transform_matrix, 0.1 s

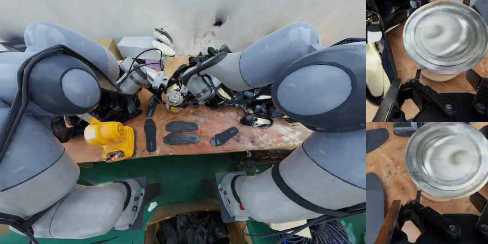R 568 -16 80, 17 56 -81, 96 -27 1, 88. L 597 94 81, -11 -58 -80, -97 24 -4, 84. Camera 66 6 701, 47 -4 -88, -5 -100 2
right matrix: 0.212 0.963 0.166 0.568 0.787 -0.269 0.556 -0.016 0.580 0.012 -0.814 0.080; gripper: 0.088
left matrix: -0.220 -0.969 -0.110 0.597 -0.775 0.243 -0.583 0.094 0.592 -0.043 -0.805 0.081; gripper: 0.084

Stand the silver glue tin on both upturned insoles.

right matrix: 0.198 0.968 0.157 0.561 0.764 -0.253 0.593 0.021 0.614 0.003 -0.790 0.131
left matrix: -0.197 -0.969 -0.148 0.570 -0.766 0.246 -0.594 0.058 0.612 -0.004 -0.791 0.128
